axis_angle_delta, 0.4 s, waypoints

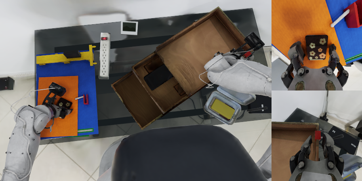R 476 -497 166, 39 -76 -53, -87 -48 5, 35. L 359 371 24, 30 -17 -94, -52 -86 -1, 86. Camera 185 28 1056, 20 -2 -98, -11 -99 0

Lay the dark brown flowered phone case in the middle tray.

right position: 0.0 0.0 0.0; rotation: 0.74 0.04 0.68 0.4; gripper: 3.6
left position: 0.0 0.0 0.3; rotation: -0.44 0.89 -0.12 0.5; gripper: 4.5
